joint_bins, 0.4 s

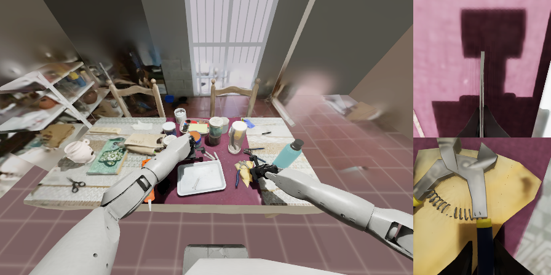R joints -28 -53 65 93 -71 -35 -21, 551 -241 32, 45 17 -88, 37 -93 2, 19. L joints 43 24 -58 -55 -29 32 69, 667 181 21, 1 1 -100, -99 -14 -1, 3. Torso joints -205. Base. Camera 159 61 827, 66 1 -75, 0 -100 -1

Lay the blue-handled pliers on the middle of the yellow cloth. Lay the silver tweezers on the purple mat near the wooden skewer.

125 128 129 129 127 129 128 114 128 128 128 128 128 128 128 59 128 128 128 128
